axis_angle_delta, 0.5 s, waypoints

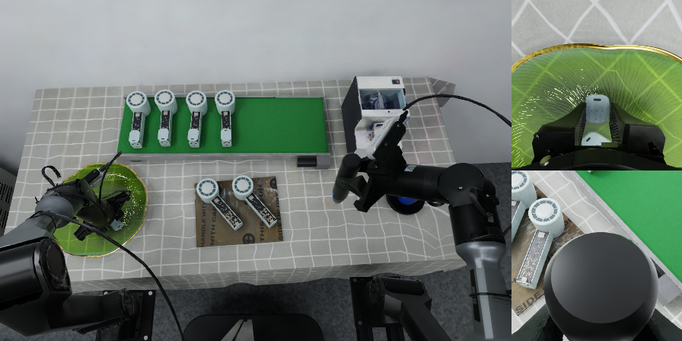R 227 -198 244, 42 55 -72, 78 -63 -2, 37. L 211 345 17, 1 0 -100, -68 73 -1, 26. Camera -9 7 857, 38 -3 -92, -5 -100 1

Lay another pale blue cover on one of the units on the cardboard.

right position: 0.0 0.0 0.0; rotation: -0.32 0.28 -0.90 0.5; gripper: 0.0
left position: -0.5 -0.7 4.3; rotation: 0.14 0.98 0.13 1.0; gripper: 1.7
